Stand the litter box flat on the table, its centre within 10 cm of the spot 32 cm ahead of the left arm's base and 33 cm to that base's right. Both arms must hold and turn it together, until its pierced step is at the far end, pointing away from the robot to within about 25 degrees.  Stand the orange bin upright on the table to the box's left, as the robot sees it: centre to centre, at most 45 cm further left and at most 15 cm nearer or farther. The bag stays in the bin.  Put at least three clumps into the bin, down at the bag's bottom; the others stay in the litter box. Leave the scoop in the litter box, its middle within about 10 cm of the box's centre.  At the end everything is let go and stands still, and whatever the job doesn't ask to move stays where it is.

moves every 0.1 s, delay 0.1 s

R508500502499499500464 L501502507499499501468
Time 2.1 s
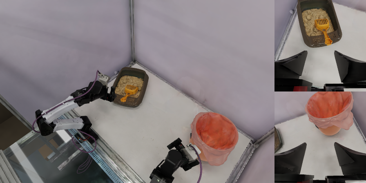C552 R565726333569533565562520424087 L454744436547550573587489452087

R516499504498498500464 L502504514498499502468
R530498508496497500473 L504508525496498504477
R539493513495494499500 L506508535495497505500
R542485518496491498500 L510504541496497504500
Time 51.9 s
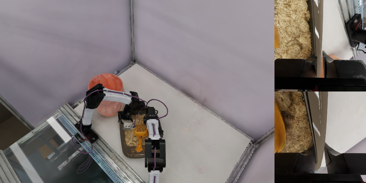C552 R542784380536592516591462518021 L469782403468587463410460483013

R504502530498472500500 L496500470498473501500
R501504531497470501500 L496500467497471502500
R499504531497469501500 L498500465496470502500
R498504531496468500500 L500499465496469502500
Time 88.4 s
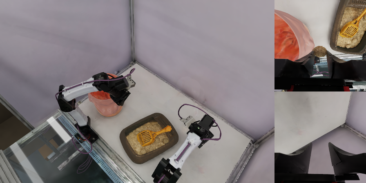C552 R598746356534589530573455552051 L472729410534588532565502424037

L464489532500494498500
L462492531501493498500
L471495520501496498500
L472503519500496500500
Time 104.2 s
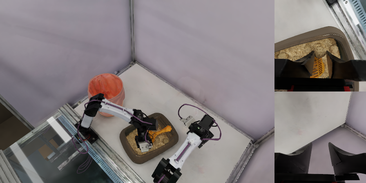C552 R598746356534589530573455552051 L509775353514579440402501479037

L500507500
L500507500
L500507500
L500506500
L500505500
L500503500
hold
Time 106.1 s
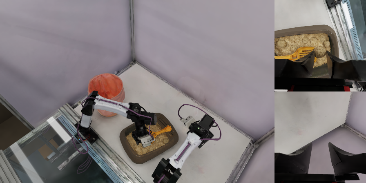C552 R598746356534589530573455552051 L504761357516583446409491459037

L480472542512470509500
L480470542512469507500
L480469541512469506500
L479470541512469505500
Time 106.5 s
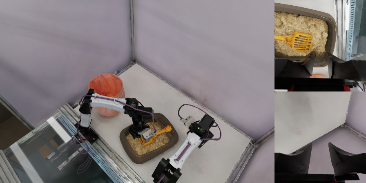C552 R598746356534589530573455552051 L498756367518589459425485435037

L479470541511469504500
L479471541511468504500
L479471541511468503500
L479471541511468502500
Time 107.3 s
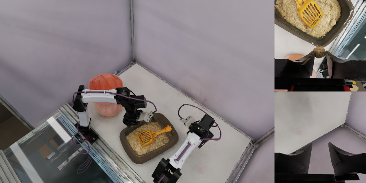C552 R598746356534589530573455552051 L488746381524595481467490406037

L478471540511467497500
L478472541510467496500
L477472541510467496500
L477472541510467495500
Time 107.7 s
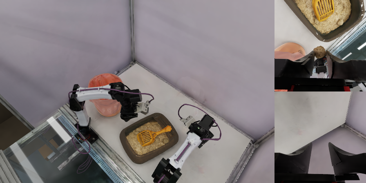C552 R598746356534589530573455552051 L483741389528596494494495400037

L477472540510468494500
L477473540510468493500
L477473540510468492500
L476473540510467492500
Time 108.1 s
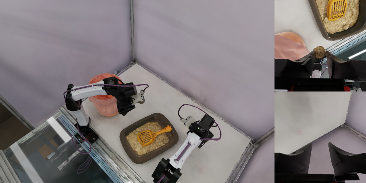C552 R598746356534589530573455552051 L478735396531595505520499402037

L476473540509468491500
L476473540509468490500
L473475543509469490500
L469476545509470490500
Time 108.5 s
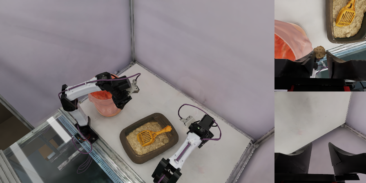C552 R598746356534589530573455552051 L473730405535592519549499413037

L464483547508474493500
L460490547508477496500
L458497545507481500500
L459503542506485502500
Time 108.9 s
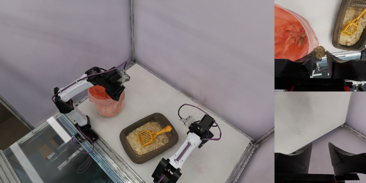C552 R598746356534589530573455552051 L464726417536589529568497427037

L461506541505488502500
L462508539505490502500
L474504529505494501500
L479510526506496500500
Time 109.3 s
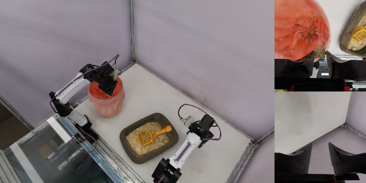C552 R598746356534589530573455552051 L453728426529590533578498437037

L482519525505497501500
L478528528504495501500
L479532529505495502500
L484533527505497501500
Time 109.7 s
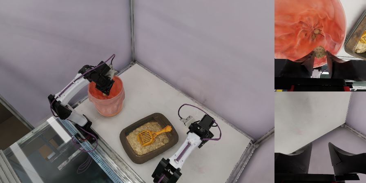C552 R598746356534589530573455552051 L447736431525591533581498441037

L487535526506498501500
L491524522507499500500
L493526521508499501500
L494528520508499502500
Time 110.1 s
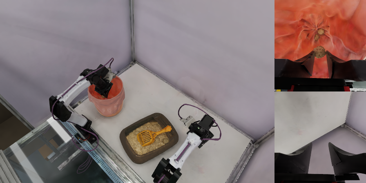C552 R598746356534589530573455552051 L443749435523592531582499443037

L492537519507499504500
L492529518507498504500
L493529519508498504500
L493530521509498504500
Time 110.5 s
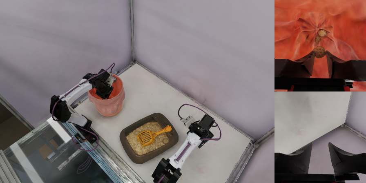C552 R598746356534589530573455552051 L443759436521593529582500443037

L492539520509498505500
L491531519509498506500
L491527521510498505500
L493522522511498505500
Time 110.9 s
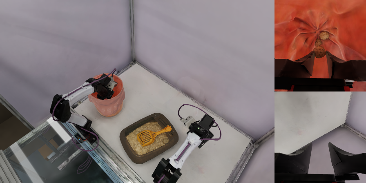C552 R598746356534589530573455552051 L442771437518594530582502442037

L492524520510498505500
L491523518508497505500
L492518518508497505500
L492514517508498504500
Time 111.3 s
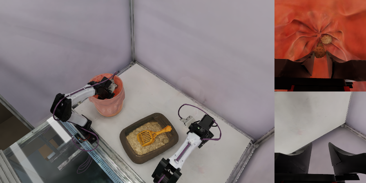C552 R598746356534589530573455552051 L441779439517593532581505442037

L492508516508498504500
L491507514507498504500
L490507514507497505500
L489509513506497505500
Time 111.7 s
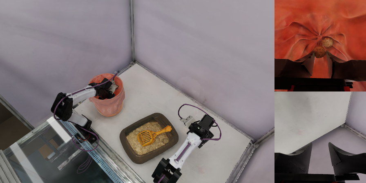C552 R598746356534589530573455552051 L442781440517592534581506442037

L488511512506497506500
L489510512506497505500
L489506512506497505514
L490503511506497504514
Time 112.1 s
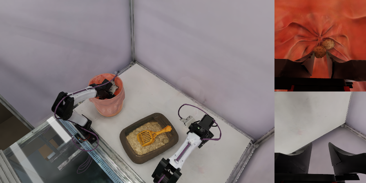C552 R598746356534589530573455552051 L442784440516593534581507442038

L490501511506497504512
L489501510505497504500
L489501510505497505500
L489501509505497505500
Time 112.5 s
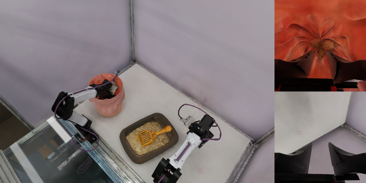C552 R598746356534589530573455552051 L442784441516592535581508442050

L490501508504498504500
L493501505503498503500
L496500504
L499499502
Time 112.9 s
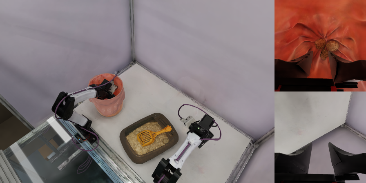C552 R598746356534589530573455552051 L439785443512591539582512444050

hold
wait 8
L502491498
L503483496499501499500
L504461493498501497500
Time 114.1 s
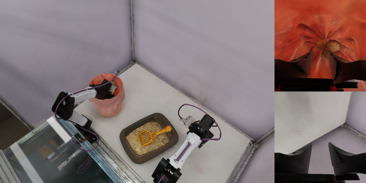C552 R598746356534589530573455552051 L438785443511591539582514445050

L507440493498500494500
L509421493499500492500
L507417488497500491500
L502421481495500492500
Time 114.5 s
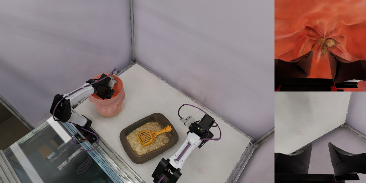C552 R598746356534589530573455552051 L441768445517589542583511445050

L498425477494500493500
L493427476496500494500
L489426478499499494500
L486428480501498495500
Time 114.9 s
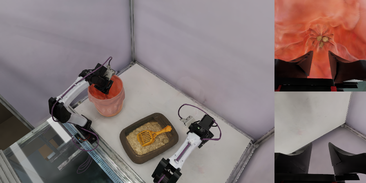C552 R598746356534589530573455552051 L443743442526586544582504443050

L485431481501499495500
L488448483500499497500
L490465486
L493487488495500501500
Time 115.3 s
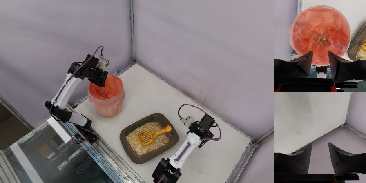C552 R598746356534589530573455552051 L440719439531580551583502445050

L495496491495501502500
L497500493496500501500
L498498495
L499497497
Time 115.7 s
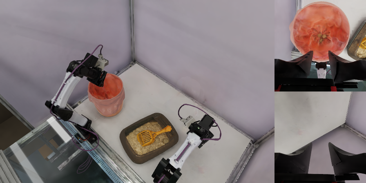C552 R598746356534589530573455552051 L439719437529583548583502445050

L500496498
L500496499
L500498500
hold
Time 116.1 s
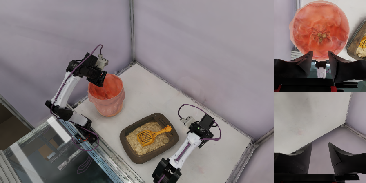C552 R598746356534589530573455552051 L439719437530583547583502445050

hold
hold
hold
hold
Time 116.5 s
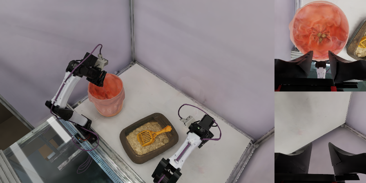C552 R598746356534589530573455552051 L439718437530583547583501445050

hold
hold
hold
hold
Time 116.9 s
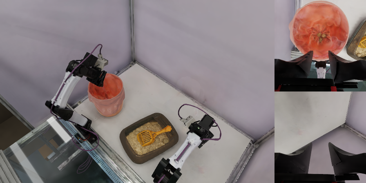C552 R598746356534589530573455552051 L439718437530583547583501445050

hold
hold
hold
hold
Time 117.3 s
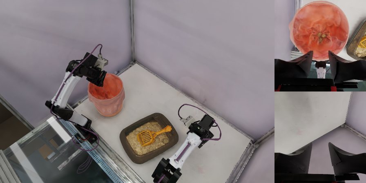C552 R598746356534589530573455552051 L439718437530583547583501445050

hold
hold
hold
hold
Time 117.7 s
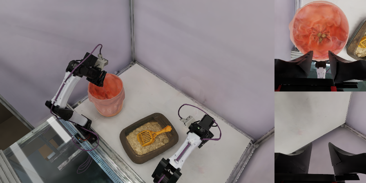C552 R598746356534589530573455552051 L439718437530583547583501445050

done
